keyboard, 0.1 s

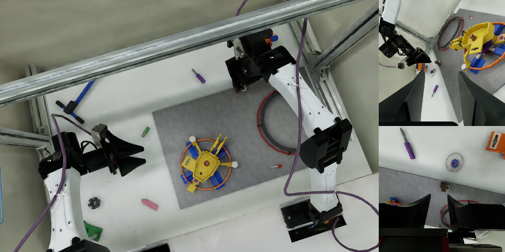R 180 862 327, -23 94 26, 87 8 48, 46. L -144 746 60, 87 32 37, -4 80 -61, 50. Camera 956, 0 98 19, 100 0 0

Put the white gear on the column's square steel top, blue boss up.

R> d3 f4 w8 i1 q2 x1 L> x1
